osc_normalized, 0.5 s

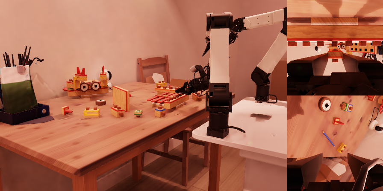R 306 -323 216, 70 9 -71, 61 45 65, 47. L 307 -8 81, 94 7 -34, -8 100 0, 31. Camera -296 1139 334, 56 -80 -21, -82 -58 0

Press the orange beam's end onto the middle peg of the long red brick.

[0.000, 0.000, 0.000, 0.000, 0.000, 0.000, -0.08, -0.012, -0.008, -0.045, -0.010, -0.002, 0.007, 0.58]
